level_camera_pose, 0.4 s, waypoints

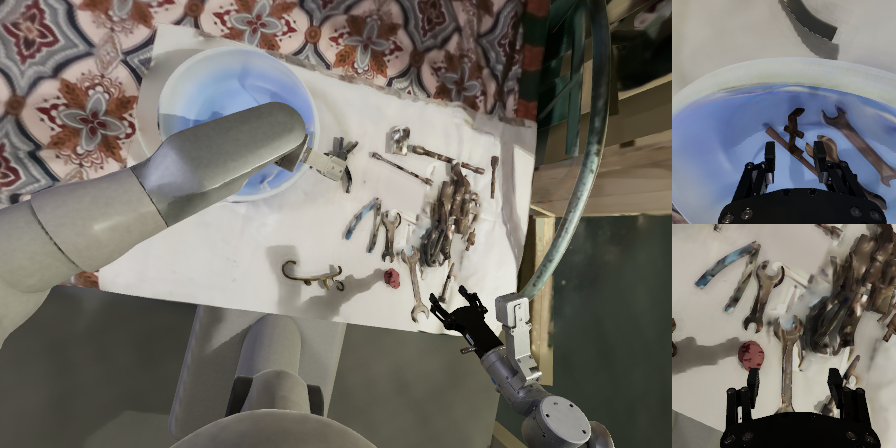R 364 561 -140, -12 80 58, 98 0 20, 64. L 5 650 205, 3 95 31, -39 30 -87, 34. Camera 713, 21 98 2, 98 -21 0
R591640215488580558598500520064 L501662301503595531461530413034

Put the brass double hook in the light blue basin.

R591640215488580558598500520065 L502644282530586541474549416044
